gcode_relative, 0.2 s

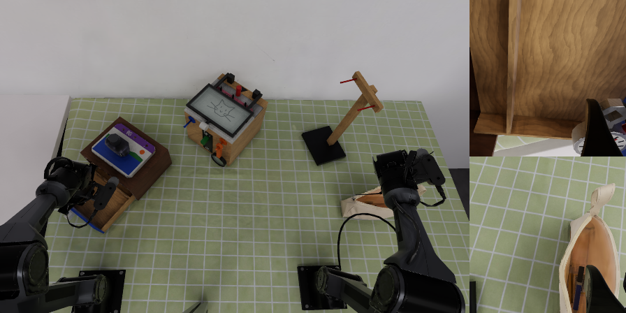R 226 -492 178, 9 -58 -81, -99 -15 0, 23. L 246 370 62, 4 21 -98, -94 35 4, 21. Camera -9 4 851, 44 -8 -90, -2 -100 7

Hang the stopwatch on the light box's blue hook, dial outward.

T1 G91 G1 X0.0 Y0.0 Z0.0 A0.0 B0.0 C0.0 S23.5
T2 G91 G1 X-0.1 Y-0.2 Z2.4 A0.0 B0.0 C0.0 S9.7
